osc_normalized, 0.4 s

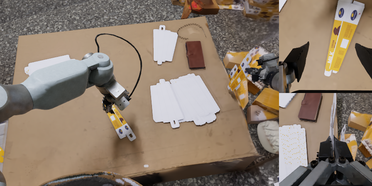R 547 -555 237, 71 5 -70, 6 -100 0, 3. L 514 -19 118, -5 -15 -99, -56 82 -10, 69. Camera 103 -36 1051, 45 -7 -89, -16 -99 0

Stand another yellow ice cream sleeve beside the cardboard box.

[0.009, -0.287, -0.078, -0.016, -0.006, -0.004, 1.00, 0.057, 0.161, -0.164, 0.196, -0.072, -0.286, -0.51]
